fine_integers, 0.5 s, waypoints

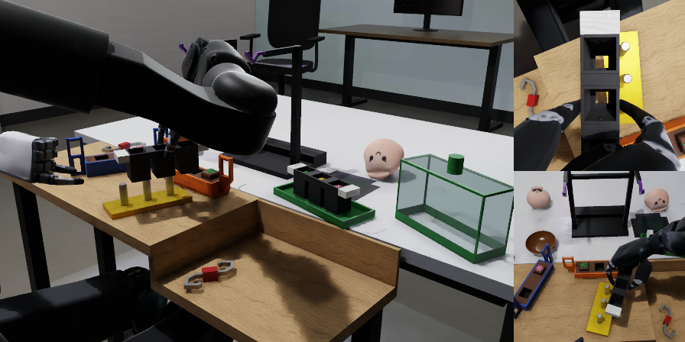R 387 -33 116, -32 9 -94, 34 94 -2, 35, tips -3 92 169, -5 145 185, -15 93 120, -33 96 122, -55 97 119. L 249 46 89, 90 -25 -35, -27 -96 0, 49, tips -1 104 160, -1 175 166, 8 104 106, 27 105 107, 46 109 110. Camera -155 -801 418, 67 66 -34, 70 -72 -1
38690,-3318,11551,-4907,-27560,-511,3457,-344,9192,16919,-451,14465,18544,-1546,9283,11966,-3330,9556,12206,-5471,9654,11943,24887,4603,8873,24371,-3287,16941,4917,-116,10365,16017,-115,17509,16642,836,10377,10618,2710,10489,10687,4571,10938,10960

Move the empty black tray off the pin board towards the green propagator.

43418,-22627,4735,-11771,-25571,-1794,0,-342,9190,16920,-450,14459,18543,-1546,9283,11966,-3330,9556,12206,-5471,9654,11943,24883,4604,8851,24378,-3292,16932,5445,-112,10401,16010,-112,17464,16651,836,10377,10618,2710,10489,10687,4571,10938,10960
